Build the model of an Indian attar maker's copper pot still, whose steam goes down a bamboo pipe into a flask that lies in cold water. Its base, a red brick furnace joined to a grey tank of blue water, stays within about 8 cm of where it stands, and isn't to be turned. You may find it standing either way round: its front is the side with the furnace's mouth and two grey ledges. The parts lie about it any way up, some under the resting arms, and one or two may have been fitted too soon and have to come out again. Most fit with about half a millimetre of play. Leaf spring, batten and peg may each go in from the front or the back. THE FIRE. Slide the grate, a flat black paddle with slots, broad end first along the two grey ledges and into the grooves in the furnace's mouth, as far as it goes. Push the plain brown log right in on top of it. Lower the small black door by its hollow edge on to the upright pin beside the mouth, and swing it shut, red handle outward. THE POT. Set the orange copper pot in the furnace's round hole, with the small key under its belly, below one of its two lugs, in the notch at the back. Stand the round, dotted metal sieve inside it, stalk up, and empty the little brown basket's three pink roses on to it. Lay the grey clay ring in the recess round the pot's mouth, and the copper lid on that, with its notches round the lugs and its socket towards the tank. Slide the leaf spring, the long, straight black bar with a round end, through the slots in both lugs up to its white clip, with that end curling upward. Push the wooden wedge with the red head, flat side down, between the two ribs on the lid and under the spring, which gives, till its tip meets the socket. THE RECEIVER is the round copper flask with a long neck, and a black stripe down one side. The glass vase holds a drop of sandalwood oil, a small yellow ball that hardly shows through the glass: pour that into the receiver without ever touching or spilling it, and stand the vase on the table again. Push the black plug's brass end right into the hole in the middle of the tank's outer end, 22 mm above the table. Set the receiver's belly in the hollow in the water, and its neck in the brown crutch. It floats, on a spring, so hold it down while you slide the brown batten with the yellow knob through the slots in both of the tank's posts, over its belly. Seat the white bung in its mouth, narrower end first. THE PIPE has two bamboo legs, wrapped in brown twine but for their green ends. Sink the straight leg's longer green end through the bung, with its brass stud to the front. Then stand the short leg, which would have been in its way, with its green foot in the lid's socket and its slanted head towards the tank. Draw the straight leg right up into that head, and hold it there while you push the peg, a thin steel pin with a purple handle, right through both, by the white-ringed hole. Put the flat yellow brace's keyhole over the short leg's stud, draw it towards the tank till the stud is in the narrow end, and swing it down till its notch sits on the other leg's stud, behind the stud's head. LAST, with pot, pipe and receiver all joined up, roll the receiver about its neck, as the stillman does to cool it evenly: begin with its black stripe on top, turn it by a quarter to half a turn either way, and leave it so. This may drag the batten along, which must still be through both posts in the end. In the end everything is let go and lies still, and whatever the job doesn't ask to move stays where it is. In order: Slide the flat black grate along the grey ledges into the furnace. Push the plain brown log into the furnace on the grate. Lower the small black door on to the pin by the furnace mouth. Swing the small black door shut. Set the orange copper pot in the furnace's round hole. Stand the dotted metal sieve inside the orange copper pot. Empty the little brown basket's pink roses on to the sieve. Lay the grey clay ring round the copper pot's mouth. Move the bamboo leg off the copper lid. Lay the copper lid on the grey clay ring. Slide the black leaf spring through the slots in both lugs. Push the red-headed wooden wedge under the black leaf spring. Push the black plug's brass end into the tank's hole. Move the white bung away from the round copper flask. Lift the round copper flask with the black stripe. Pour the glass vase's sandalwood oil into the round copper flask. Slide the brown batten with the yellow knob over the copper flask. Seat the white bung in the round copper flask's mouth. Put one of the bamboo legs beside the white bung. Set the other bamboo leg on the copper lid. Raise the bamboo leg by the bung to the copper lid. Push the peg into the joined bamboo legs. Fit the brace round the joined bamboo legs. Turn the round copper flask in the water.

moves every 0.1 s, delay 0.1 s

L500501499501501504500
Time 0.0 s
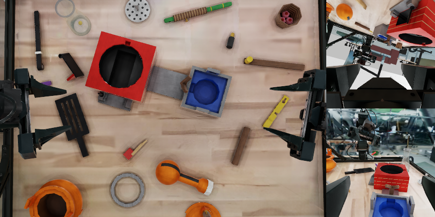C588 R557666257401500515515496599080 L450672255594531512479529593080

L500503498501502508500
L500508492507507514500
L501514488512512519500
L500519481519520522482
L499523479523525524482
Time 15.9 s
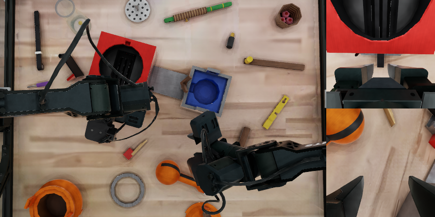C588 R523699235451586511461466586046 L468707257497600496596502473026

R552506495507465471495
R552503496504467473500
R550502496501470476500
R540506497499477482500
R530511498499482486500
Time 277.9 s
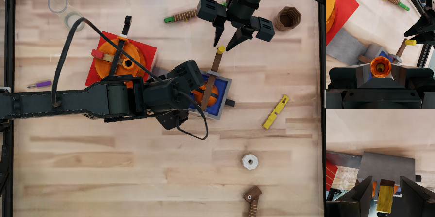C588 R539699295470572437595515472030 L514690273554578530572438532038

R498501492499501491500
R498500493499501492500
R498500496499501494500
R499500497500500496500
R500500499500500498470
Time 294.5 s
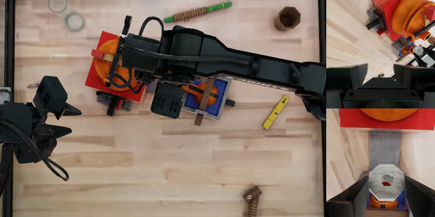C588 R507683274491600498527505596038 L455668249564577502553454571049

R502502499
R503504499
R503503499
R504504498
R504504499
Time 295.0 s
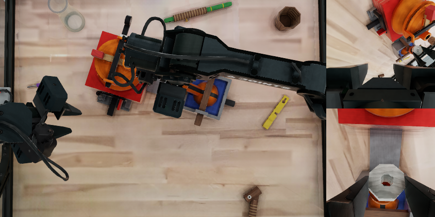C588 R508685274491600497526505596038 L455668249564577502553454571049

R504504499
R505505498
R505505498
R504505499
hold
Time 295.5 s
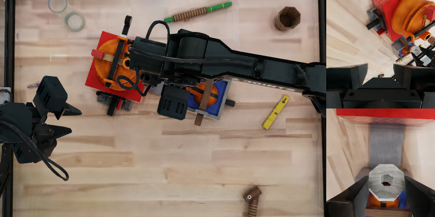C588 R510687273491600497526505597038 L455668249564577502553454571049

hold
hold
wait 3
R500501500500500500514
R500500500500500500511
R500500499500500500509
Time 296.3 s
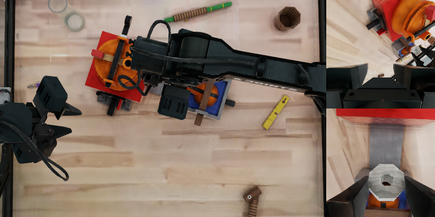C588 R510687274491600497526506596043 L455668249564577502553454571049

hold
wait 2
R500494500
R501488500
R502483501
R502481501
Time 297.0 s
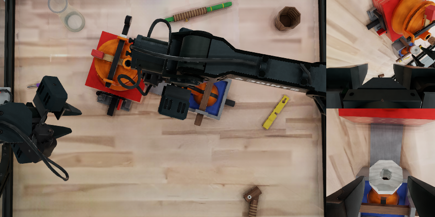C588 R511684273490599497526506596048 L455668249564577502553454571049

R502486500
R501493501
R500497500
hold
hold
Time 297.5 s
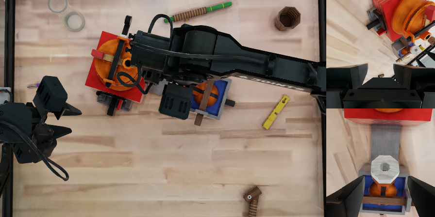C588 R511679274490599497526506596048 L455668249564577502553454571049

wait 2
R501495501
R501490503501499502500
R503490511501497503500
R504493519501495503500
R508504532501491501500
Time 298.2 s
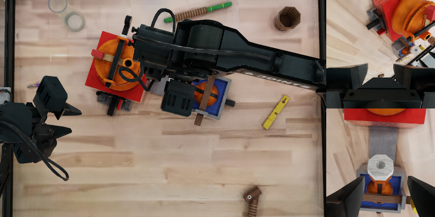C588 R512676277488599497523505597048 L455668249564577502553454571049

R510515541501488499500
R512524550501486500493
R514529555501484500493
R515531558501483502493
R515530557502483502500
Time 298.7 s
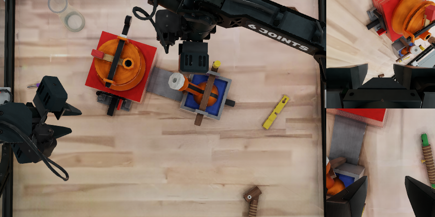C588 R518687303488599496498504600040 L455668249564577502553454571049

R515531552502484502500
R513530547503485503500
R508530534502489502500
R504529523501493501500
R501524510500496500500
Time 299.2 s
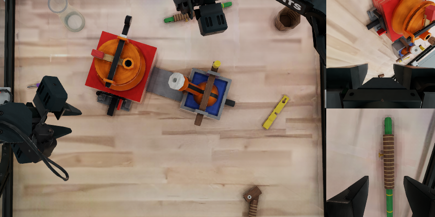C588 R523700322484599496477501597039 L455668249564577502553454571049

R500520505
R500513502
R500508500
R501504499
hold
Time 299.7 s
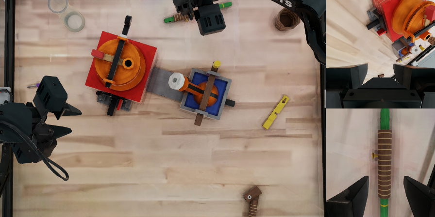C588 R523708324484599495474501597039 L455668249564577502553454571049

hold
hold
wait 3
R499505500501499501500
R497512500
R496517499
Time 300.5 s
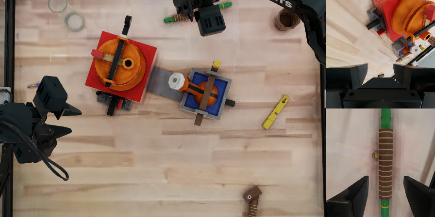C588 R522709324484599495474500597039 L455668249564577502553454571049

R497518500
R499515500
R499508500
R499503500500500500462
R500501500500500500462
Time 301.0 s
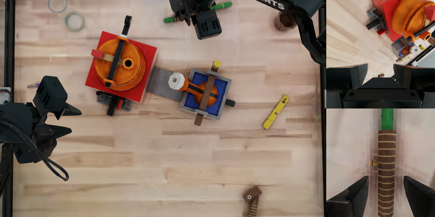C588 R521715324483599496473500596032 L455668249564577502553454571049

R500501500500500500475
R500500500500500500484
R501501500500500500484
R500501500500500500484
hold
hold
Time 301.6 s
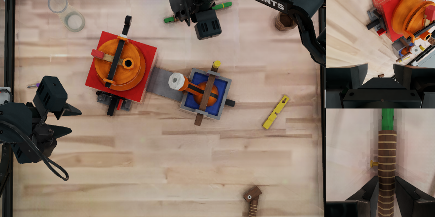C588 R521715324483598496473500596017 L455668249564577502553455571049

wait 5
R500494500
R500487500
R496472498501501501490
R492458495502503502490
R485445488505506506490
R479438483507507508490
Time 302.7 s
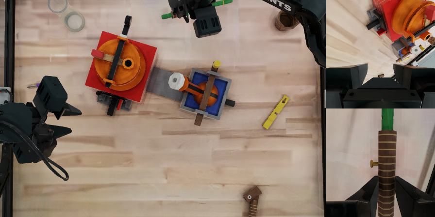C588 R519703322481598498476498597017 L455668249564577502553455571049

R475437477508509511490
R475438473508510512490
R474444469506511515490
R472444467506512518490
R468453462503514522490
